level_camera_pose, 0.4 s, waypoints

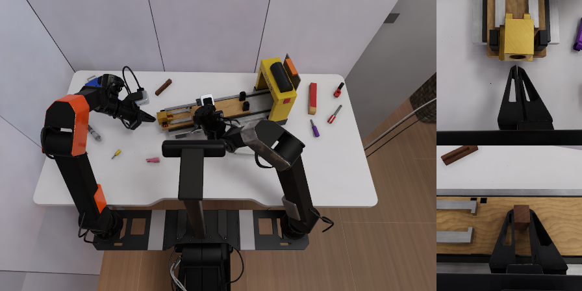R -33 817 570, -21 45 87, 97 0 24, 16. L -224 819 525, 69 71 15, 25 -4 -97, 1. Camera 896, 2 89 46, 100 -2 0
R492704393479545587597500524016 L444705381569571515525496403001

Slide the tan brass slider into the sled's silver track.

R492704393479545587597500524000 L449705383569571514524495403002
